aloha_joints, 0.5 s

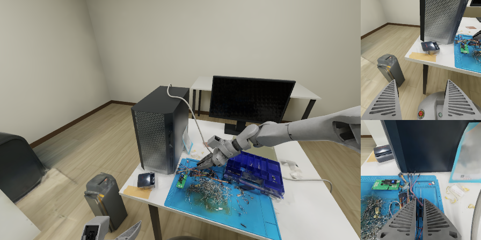R joints 13 -43 -122 -72 65 -1 34, 452 -77 28, 19 64 -75, 96 -29 -1, 15. L joints 143 0 1 -158 1 35 1, 147 233 67, 76 2 -65, 2 -100 -1, 119. Base. Camera -115 24 641, 87 0 -50, 0 -100 0
[2.495, -0.007, 0.017, -2.753, 0.018, 0.612, 0.021, 0.99, 0.222, -0.755, -2.136, -1.261, 1.139, -0.024, 0.600, 0.12, 0.000, 0.000, 0.000]

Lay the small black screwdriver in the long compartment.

[2.495, -0.007, 0.017, -2.753, 0.018, 0.612, 0.021, 0.99, 0.203, -0.739, -2.132, -1.234, 1.140, -0.011, 0.598, 0.12, 0.000, 0.000, -0.001]
